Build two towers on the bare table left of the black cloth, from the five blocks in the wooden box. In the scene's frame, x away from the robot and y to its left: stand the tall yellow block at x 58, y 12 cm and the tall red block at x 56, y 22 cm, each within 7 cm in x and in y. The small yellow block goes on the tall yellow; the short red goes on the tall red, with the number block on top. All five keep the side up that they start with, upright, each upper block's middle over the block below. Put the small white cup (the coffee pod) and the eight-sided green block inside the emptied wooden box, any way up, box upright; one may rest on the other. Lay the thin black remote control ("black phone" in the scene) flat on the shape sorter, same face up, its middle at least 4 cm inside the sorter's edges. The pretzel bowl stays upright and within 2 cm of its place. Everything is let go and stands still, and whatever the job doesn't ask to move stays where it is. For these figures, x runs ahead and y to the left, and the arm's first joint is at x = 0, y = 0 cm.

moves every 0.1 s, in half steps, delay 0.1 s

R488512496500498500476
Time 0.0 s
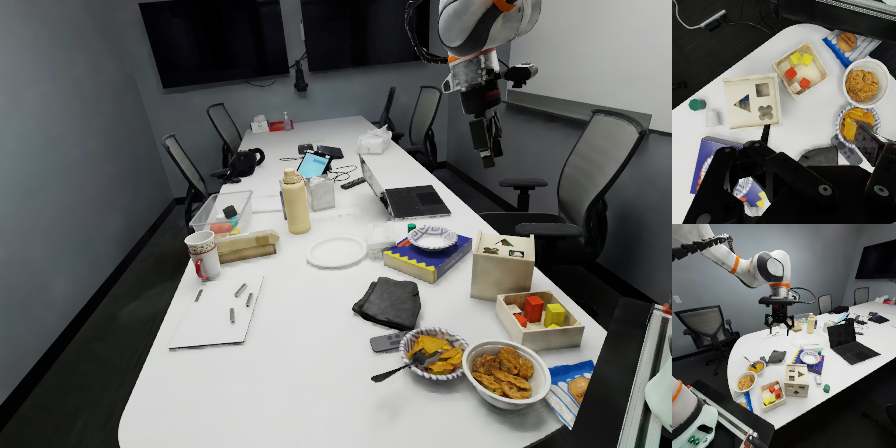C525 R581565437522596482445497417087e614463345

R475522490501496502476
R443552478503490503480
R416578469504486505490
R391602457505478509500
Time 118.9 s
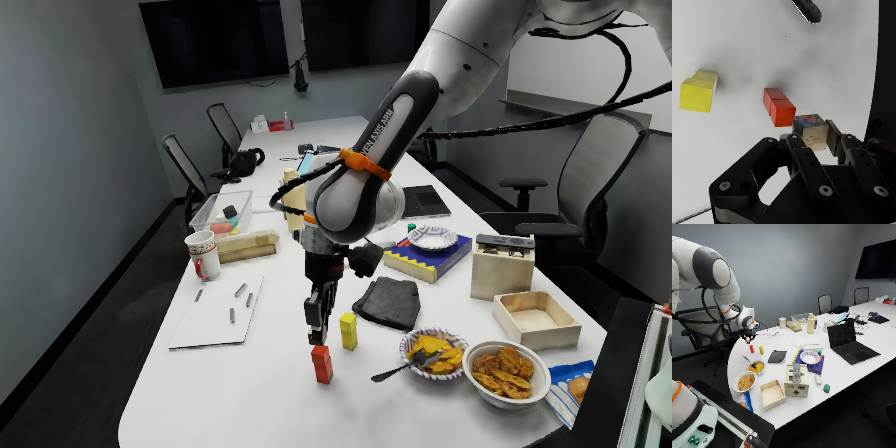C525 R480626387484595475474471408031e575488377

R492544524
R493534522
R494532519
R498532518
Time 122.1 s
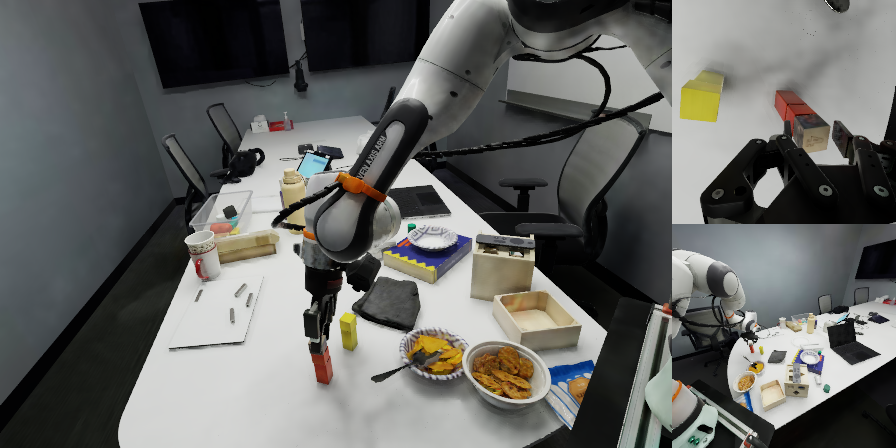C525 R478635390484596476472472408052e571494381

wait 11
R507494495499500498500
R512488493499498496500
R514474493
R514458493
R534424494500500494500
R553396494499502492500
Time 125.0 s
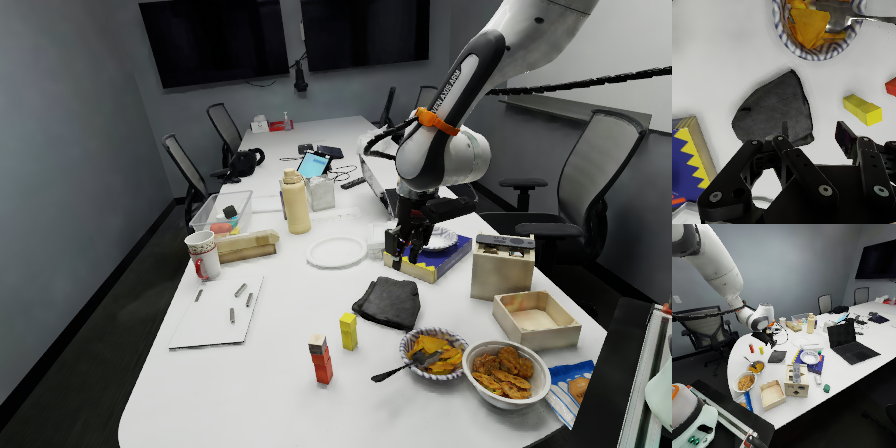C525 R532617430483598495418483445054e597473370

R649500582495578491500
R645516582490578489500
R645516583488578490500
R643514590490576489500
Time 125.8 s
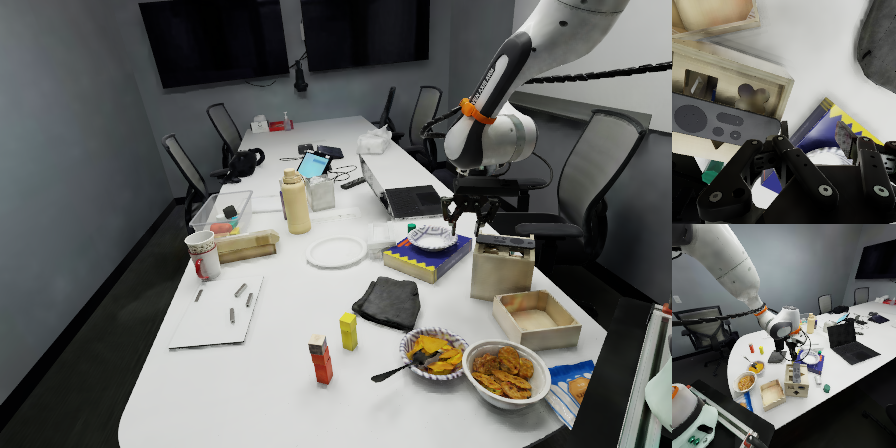C525 R577617460493600504403492521054e604474375

R643514601488568490500e504544563
R641516602487564488500e502552570
R637530603487560488500
R630546602488556490500
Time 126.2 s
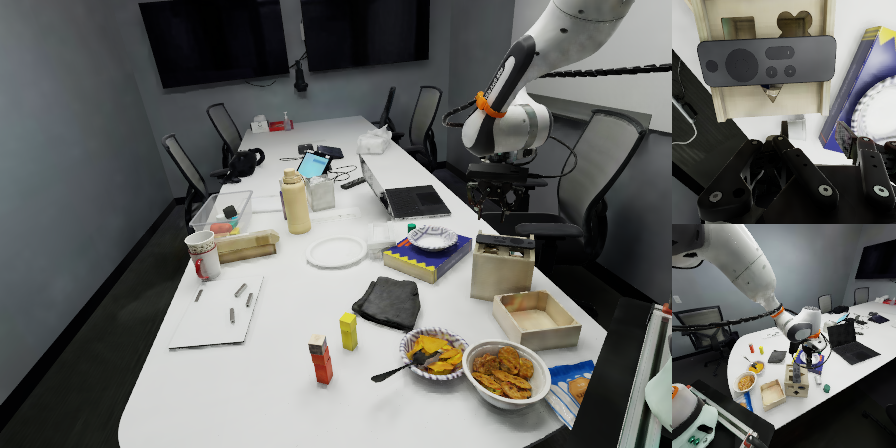C525 R600617476499600503416498554054e606479383

R617582594489550493500
R605614585488544496500
R573634571492536503500
R547644564496528508500
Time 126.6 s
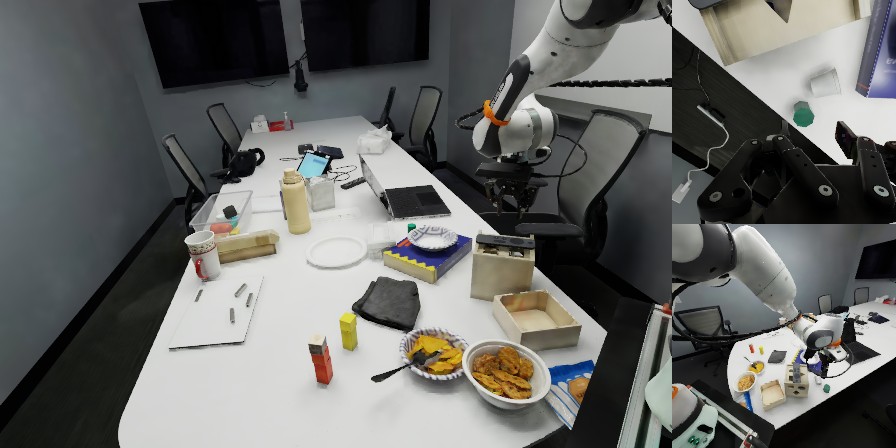C525 R619625490505600501432503573054e607490394

R518626543500518511500
R500606530500510513500
R491568516500506513500
R489538510500504513500
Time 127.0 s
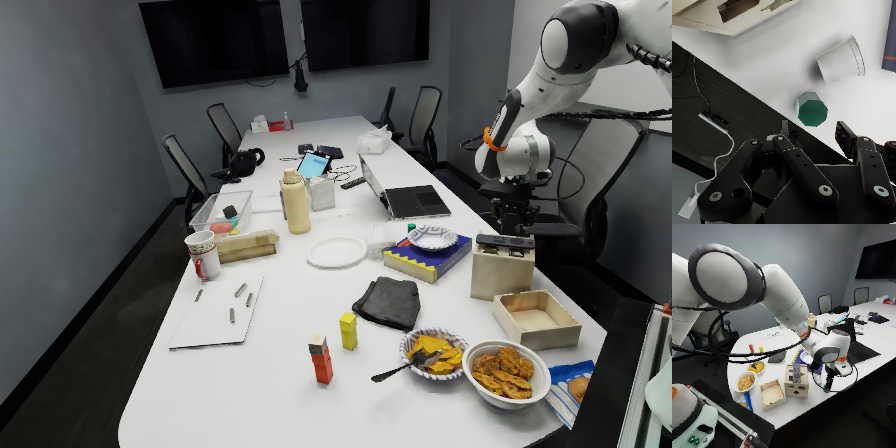C525 R624642495505600500438503579054e609503404

R489516506500502511500
R491506503500502511500
R489506500498502511500
R490510495497502510500
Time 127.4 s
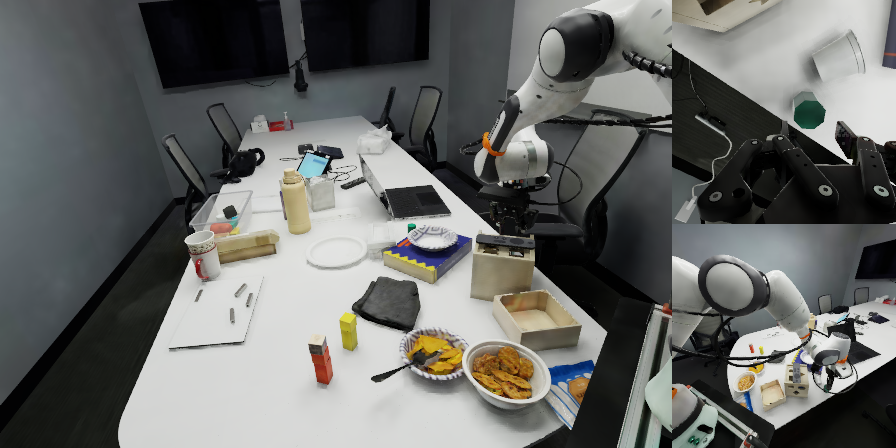C525 R624644497504600501439502579054e609506405

R491510493497502510500
R491512493497502510500
R491512493497502510500
R490512491497502510500
R490512491497502510500
R490512491497502510500
R491512493497502510500
R490512491497502510500
R493510492496500508500
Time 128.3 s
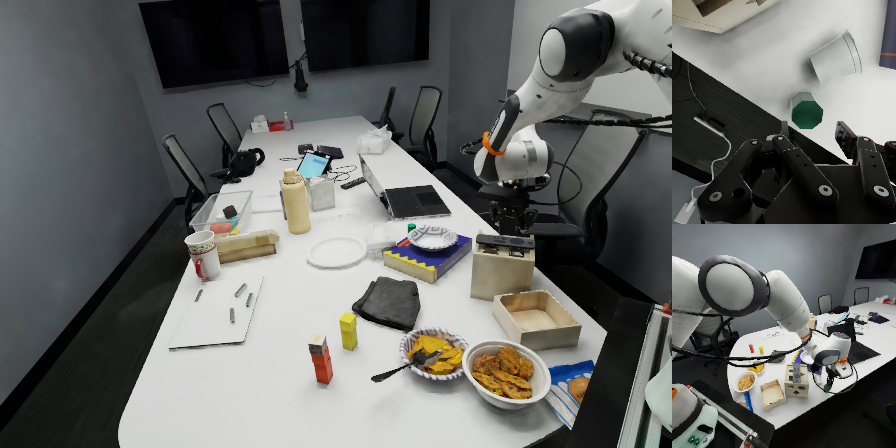C525 R623644497503600501439501580054e609506405

R495508493496500508500
R494508494496500508500
R494508494496500508500
R494506494496498508500
R494506494498498507500
R494506494498498505500
R495506493498498505500
R496506495498498505500
R496506495498498505500
R496506495498498505500
R496506495498498505500
R496506495498498505500
R496506495498498505500
R498506494
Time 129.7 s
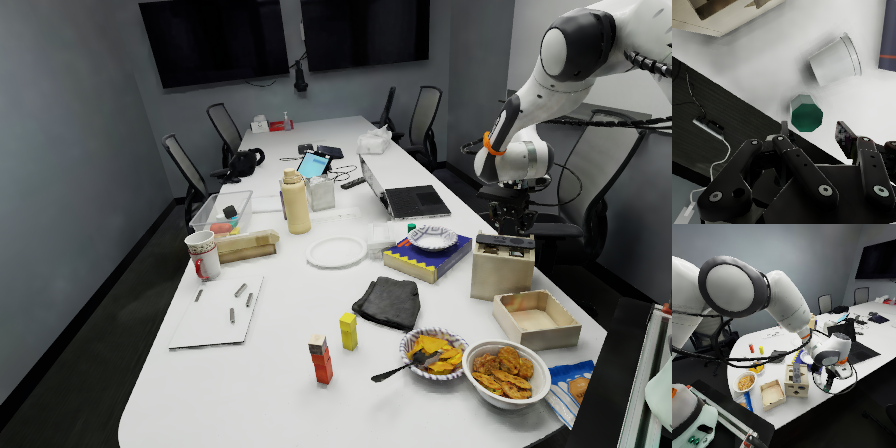C525 R623645497502600501439500580054e610506406

R499504496
hold
hold
hold
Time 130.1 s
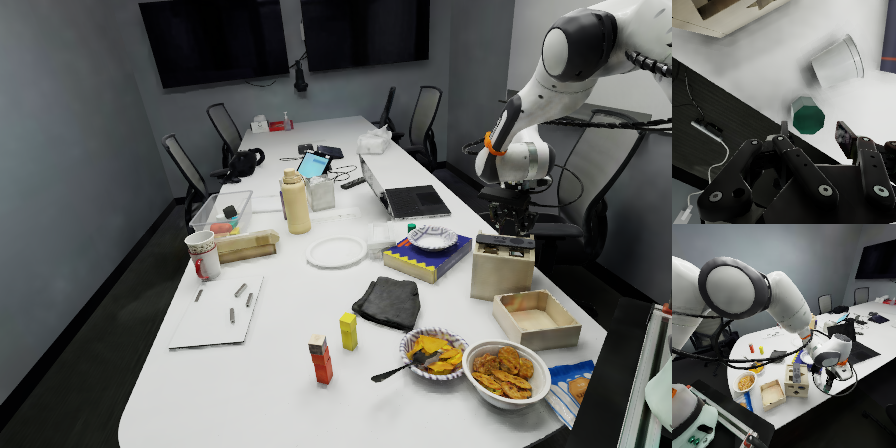C525 R623645496500600500439500579054e611507406

hold
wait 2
R499510498
R500520500
R500538500
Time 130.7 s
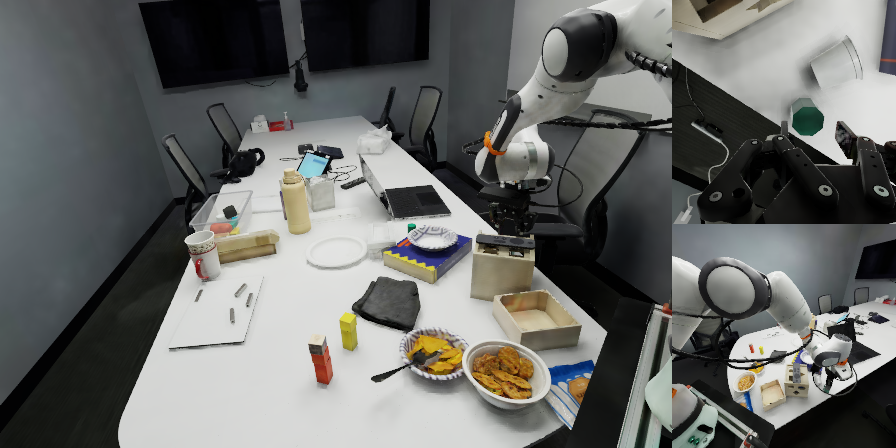C525 R623646496500600500439500579054e611507406

R501554502
R501554504
R503550508
R504532511
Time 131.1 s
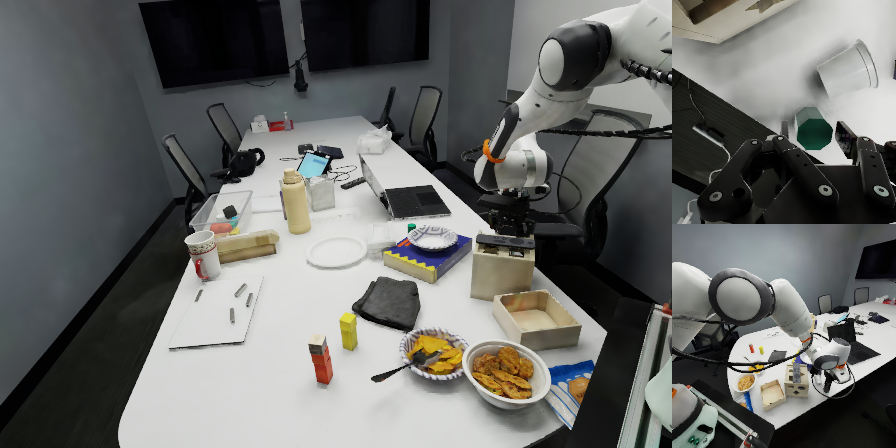C525 R622652495500600497439502579054e611511408

R503518514
R503506514506500500460
R502500512506500500460
R502500510504500501460
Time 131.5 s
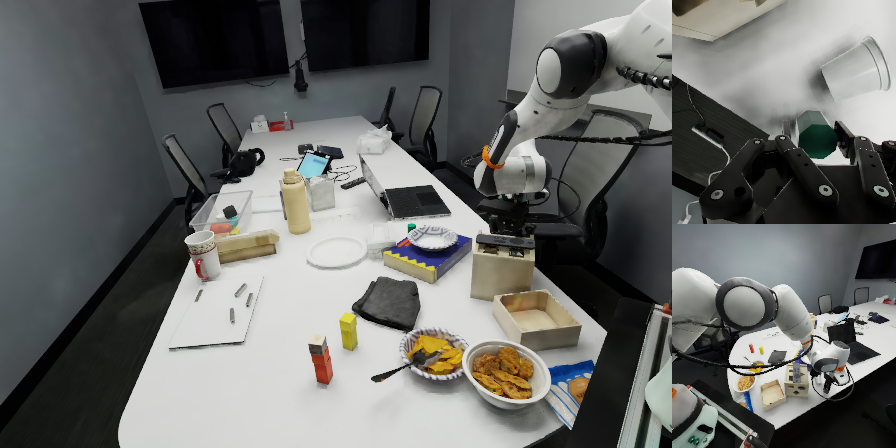C525 R622655495500600497439502579046e611513409

R501500508504500501460
R502502506504500499463
R502502506504500499463
R502502506504500499463
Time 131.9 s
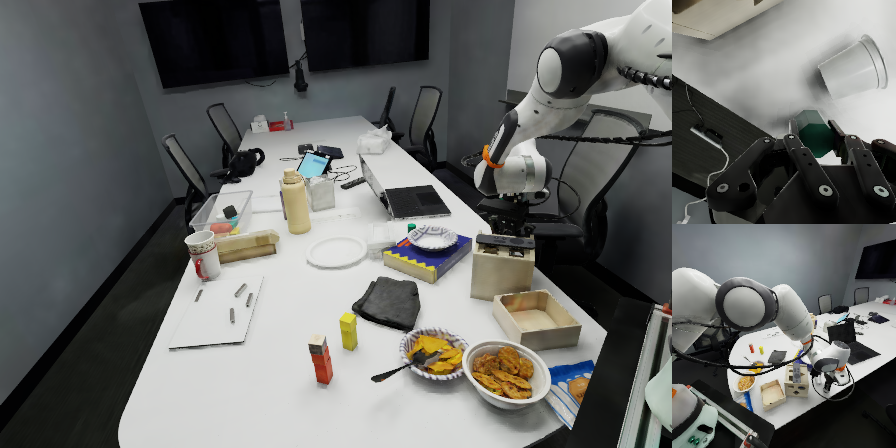C525 R622655496499600498439501579037e611513409

R502502506
R502500506
R502500506
R502502506
R501494502
R501484496502500499490
R501476496
R501468496
R501446496
R501424491
R502412487
R503408478
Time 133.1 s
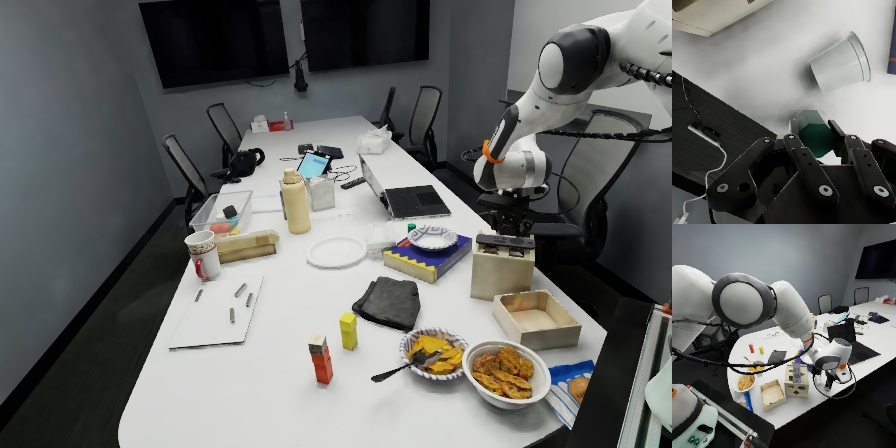C525 R622650498499600500439500579037e611511408

R505428473
R506452470
R508474469
R509486471
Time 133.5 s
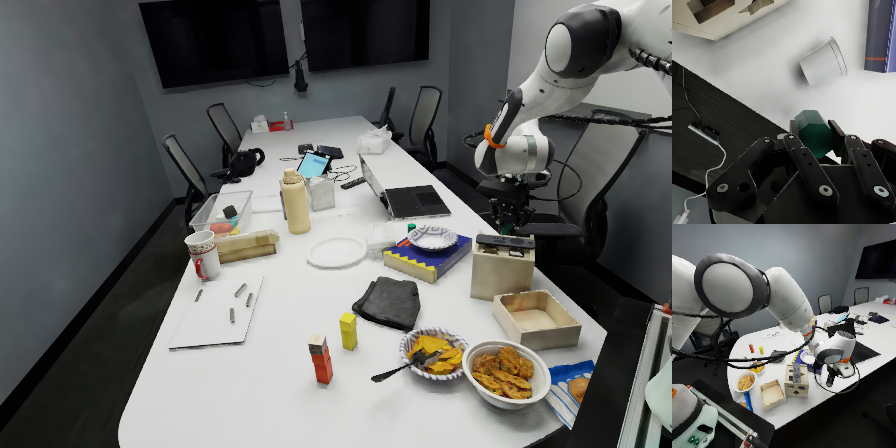C525 R621642498497600500440498580037e612505405

R508490474
R506488476
R506486481
R504486488
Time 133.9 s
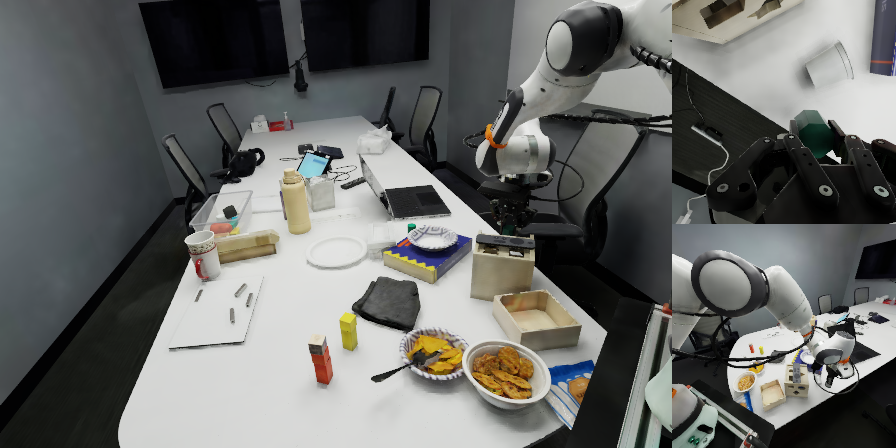C525 R622642496498600499440500580037e612505405

R503488490
R504490492
R504492494
R504492494
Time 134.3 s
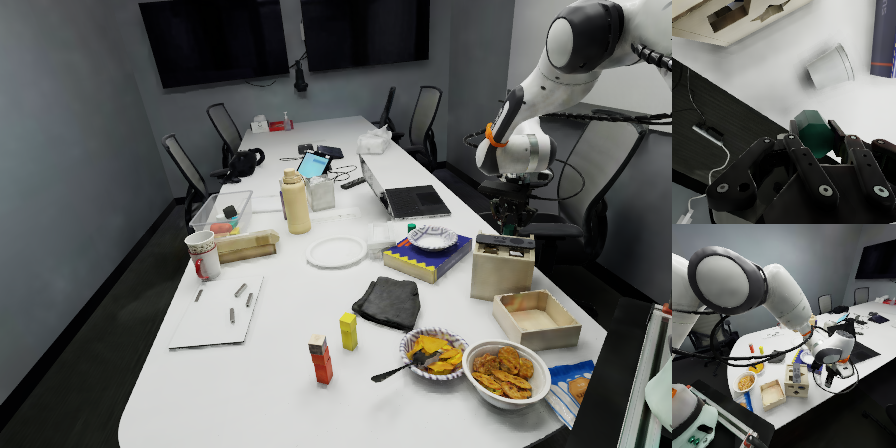C525 R622641496498600499440500580037e611504404

R504492494
R504492494
R504492494
R504492494
R502494495
R501496497
hold
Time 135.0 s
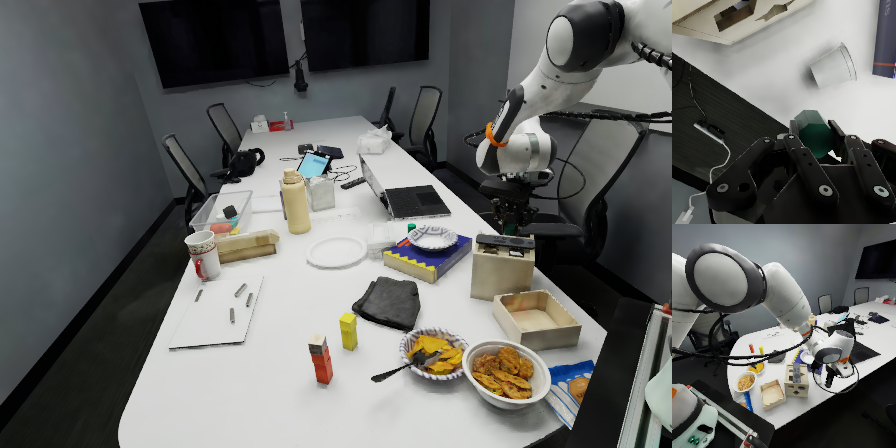C525 R622640495499600499439501579037e611503404

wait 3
R500482500
R500466500
R499420496500498500490
R497382491500492500490
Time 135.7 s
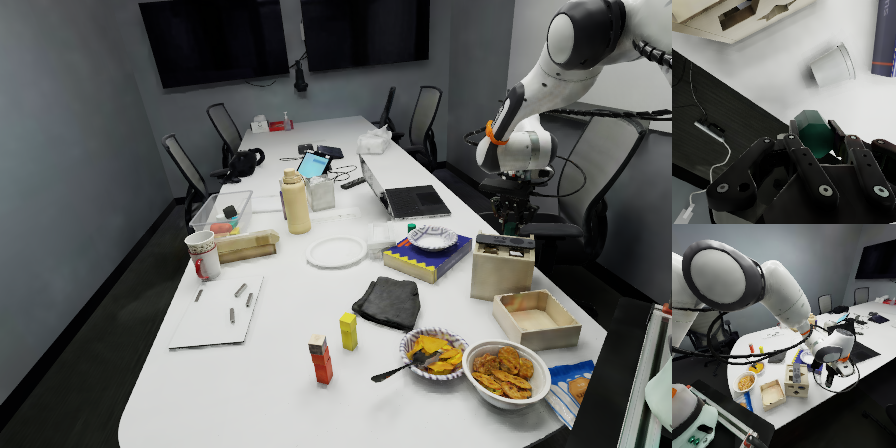C525 R623638495500600499438501579037e611501402

R490350467500478500490
R481332443499466503490
R469350398499452503490
R461374363499442503490
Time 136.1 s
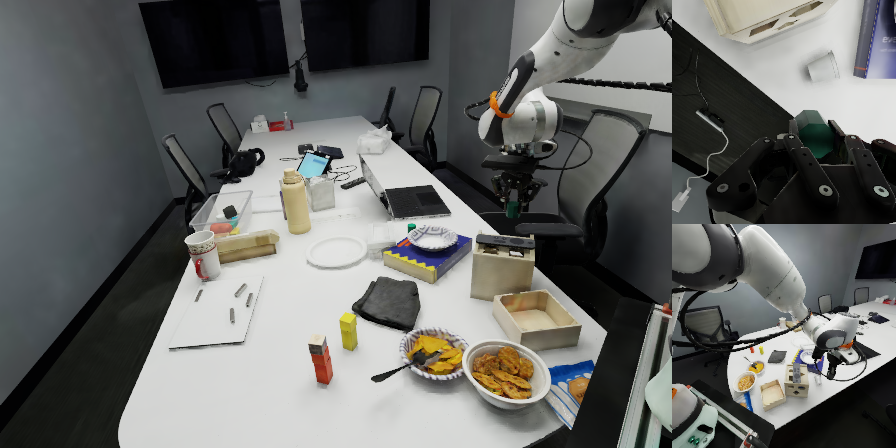C525 R622618493500600499430501572037e611489393

R452418332501434502490
R443452314501428502490
R439478309503424503490
R440488311505422502490
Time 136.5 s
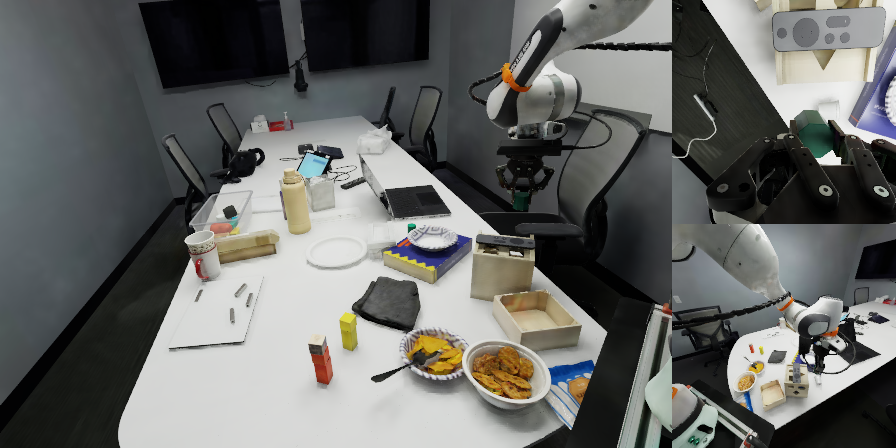C525 R616605471501600496411503546037e612474375

R442498317508422504490
R444502322510422503490
R449526331510426503490
R452546339509430501490
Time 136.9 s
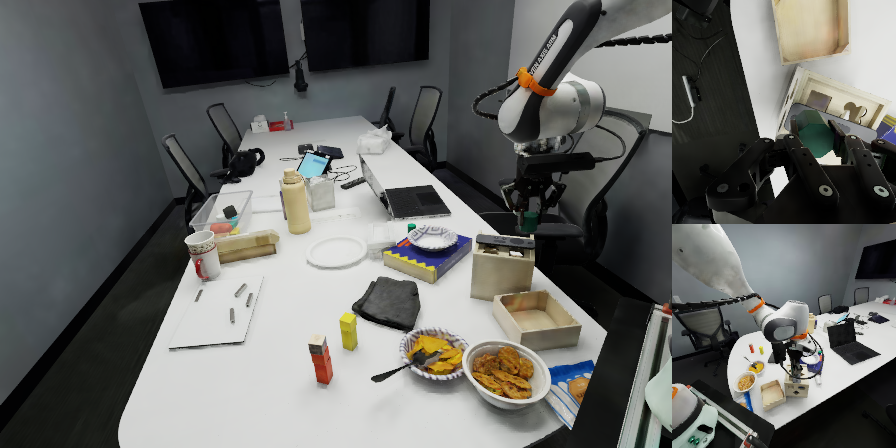C525 R607607442502600495400502509037e614466358

R460584368510438503490
R467612397510446503490
R480620444508460504490
R486622479506472504490
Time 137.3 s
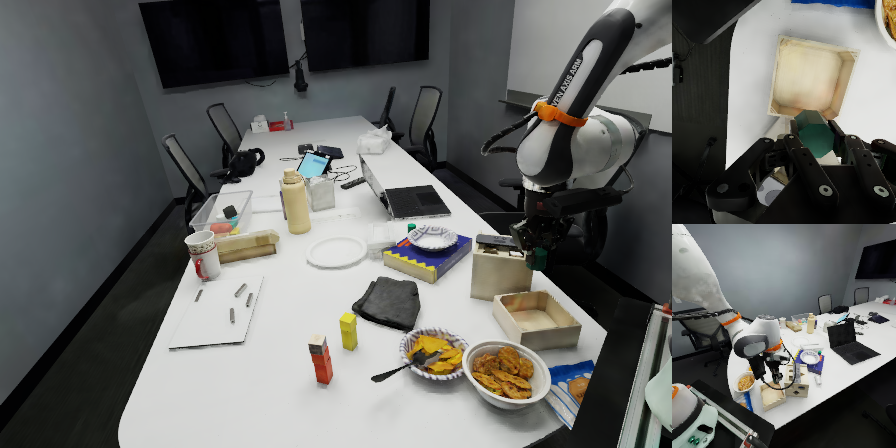C525 R602619419502600497402501479037e613464352

R491604516505484502490
R491586535504492505490
R494558543503496503490
R495534544
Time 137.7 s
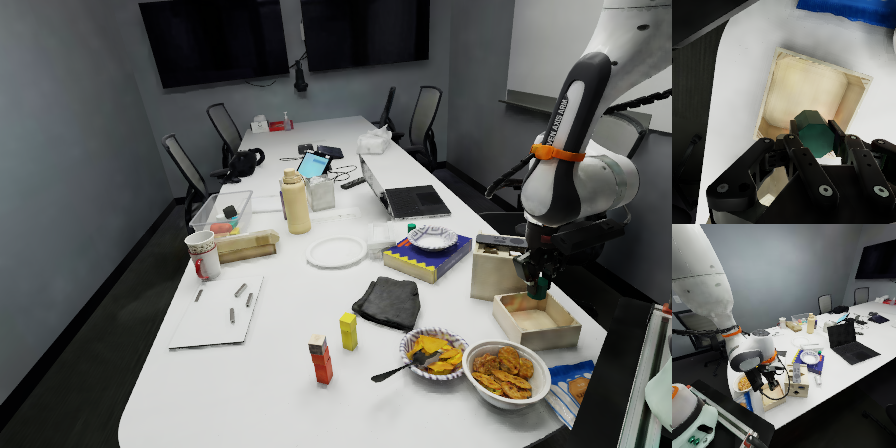C525 R601633414502600497405501470037e609469365

R496518542505500502490
R495508538506500504490
R496506536506500504490
R496506536506500504490
